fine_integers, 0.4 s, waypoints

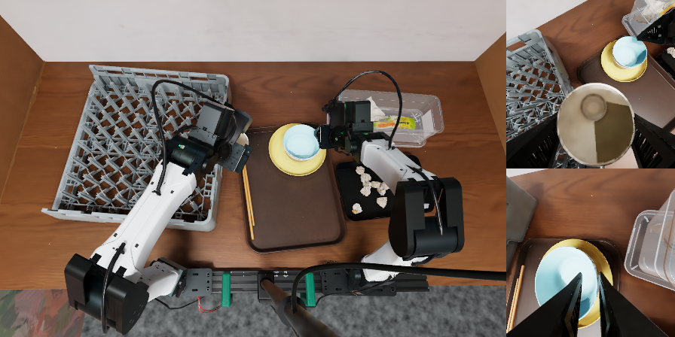R 424 -170 89, 51 32 -79, 21 -95 -25, 21. L 323 87 214, 46 -27 -85, -52 -85 0, 74. Camera 10 45 900, 35 -1 -94, -1 -100 1
42376,-17039,8854,-27104,-1838,-8101,2061,32312,8660,21415,27769,-7796,8064,7388

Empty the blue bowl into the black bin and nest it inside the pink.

42771,-18452,16028,-27066,-1903,-8484,2140,34732,3226,21810,27714,-7625,8247,6062
